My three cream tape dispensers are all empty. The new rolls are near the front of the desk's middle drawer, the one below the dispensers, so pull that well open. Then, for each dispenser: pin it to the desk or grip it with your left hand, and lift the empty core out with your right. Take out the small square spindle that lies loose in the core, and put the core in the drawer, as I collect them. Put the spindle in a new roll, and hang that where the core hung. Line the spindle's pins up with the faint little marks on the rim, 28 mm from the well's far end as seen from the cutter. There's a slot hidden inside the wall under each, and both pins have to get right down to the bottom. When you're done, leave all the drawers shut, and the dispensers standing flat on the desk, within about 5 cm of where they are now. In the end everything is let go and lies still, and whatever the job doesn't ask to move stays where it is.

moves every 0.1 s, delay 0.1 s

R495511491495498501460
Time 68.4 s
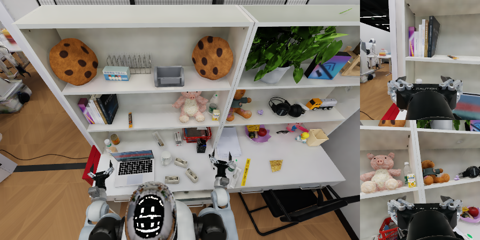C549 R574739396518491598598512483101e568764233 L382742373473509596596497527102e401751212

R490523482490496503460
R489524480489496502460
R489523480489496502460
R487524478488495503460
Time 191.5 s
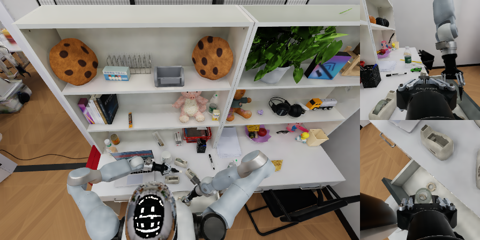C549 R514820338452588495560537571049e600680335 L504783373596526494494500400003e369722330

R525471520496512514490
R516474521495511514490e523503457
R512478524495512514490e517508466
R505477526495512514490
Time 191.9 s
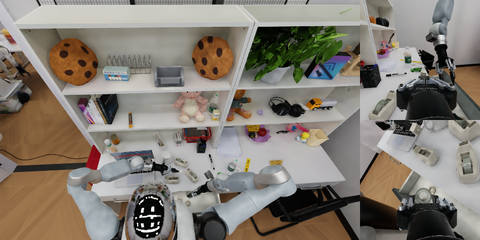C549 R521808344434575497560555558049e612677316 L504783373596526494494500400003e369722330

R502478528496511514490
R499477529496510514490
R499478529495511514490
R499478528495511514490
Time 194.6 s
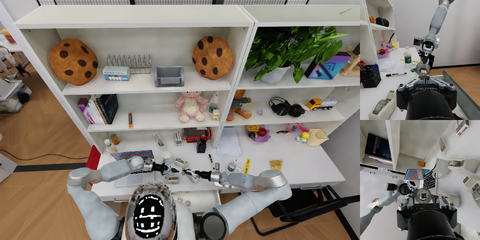C549 R510781374406522525526595515049e614690317 L504783373596526494494500400003e369722330

R498504501
R500506501
R498504502501499504490
R495502502501498507490
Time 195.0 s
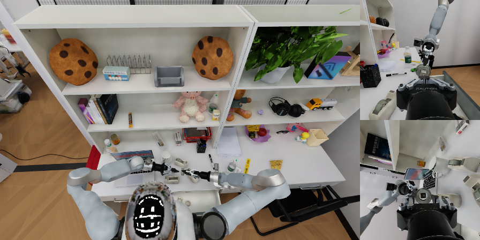C549 R509782374405521525525596515049e613691318 L504783373596526494494500400003e369722330

R496502501500499505490
R499502501
hold
hold
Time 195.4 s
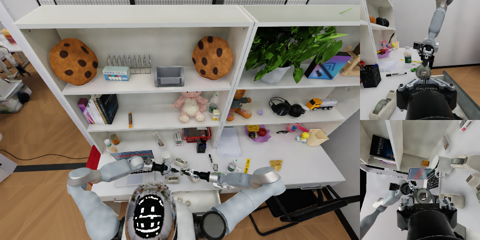C549 R507782374404515524519597516049e611694323 L504783373596526494494500400003e369722330

hold
R499500501501499505490
R496500501501497510490
R495501500501497512490
R495501501502497512490
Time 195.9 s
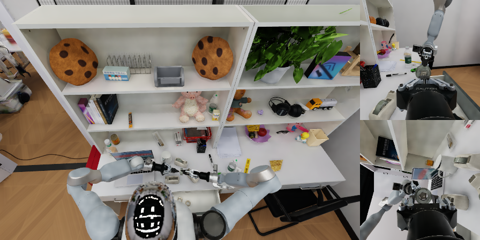C549 R506782374403506522510598517049e609697327 L504783373596526494494500400003e369722330

R498501501501498507516e487512518
R499501501500499502516e492502511
R500501499500500500514
R501501500500500500505
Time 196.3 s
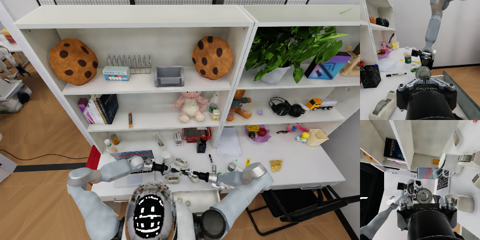C549 R505782374402497520501598518061e605702332 L504783373596526494494500400003e369722330

R500500499
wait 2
R511499498500501498500
R522497497500501495500
R518496498499503488470
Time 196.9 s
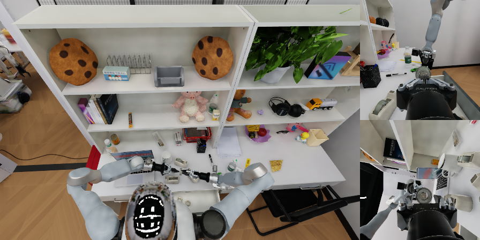C549 R508782374402499520503598518063e606700330 L504783373596526494494500400003e369722330

R508494499499504483470
R501487497499504483478
R500486497499504482494
R499486497499504482500
